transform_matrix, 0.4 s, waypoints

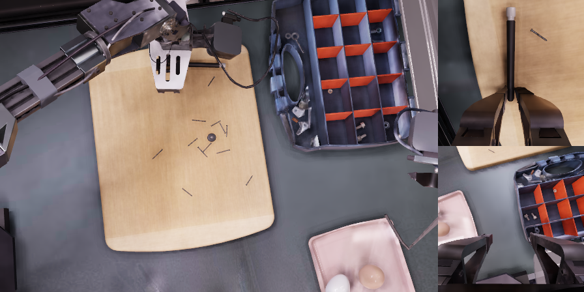R 75 -279 150, 11 39 -91, 97 -25 1, 54. L 305 64 30, 1 -1 -100, -99 16 -1, 8. Camera 14 24 888, 15 -2 -99, -14 -99 0
right matrix: 0.228 0.967 0.109 0.075 0.884 -0.253 0.394 -0.279 0.409 0.006 -0.913 0.150; gripper: 0.054
left matrix: -0.156 -0.988 0.008 0.305 -0.988 0.156 -0.007 0.064 0.006 -0.009 -1.000 0.030; gripper: 0.008

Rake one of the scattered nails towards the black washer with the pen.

left matrix: -0.154 -0.988 0.004 0.283 -0.988 0.154 -0.009 0.070 0.009 -0.005 -1.000 0.032; gripper: 0.000
